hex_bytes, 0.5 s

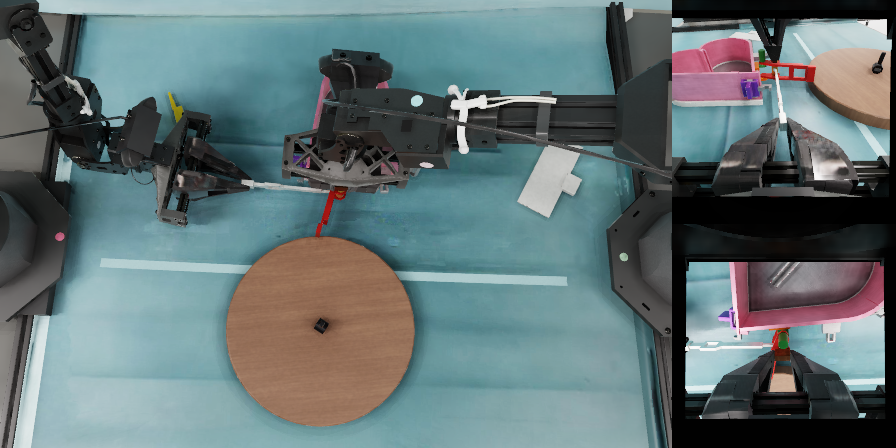R 39 748 270, -1 100 4, 100 1 -7, 17. L -96 777 280, 97 15 -17, -18 2 -98, 8. Camera 815, 4 96 27, 100 -4 0

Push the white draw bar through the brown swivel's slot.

8057F7800800800800FFF7F87F081F7F17FF805FFF
